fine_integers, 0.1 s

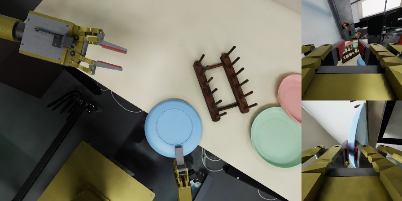R 482 -160 22, 61 58 53, 38 37 -85, 11. L 560 89 262, 36 -92 -14, -92 -33 -22, 32. Camera 444 -81 717, 17 12 -98, 57 -82 0
48245,-15984,2193,-9496,4095,-7303,1141,55973,8909,26166,15109,-12989,15321,3225

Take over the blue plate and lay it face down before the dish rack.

48226,-15999,2201,-9477,4085,-7306,0,55974,8903,26166,15108,-12990,15320,3368
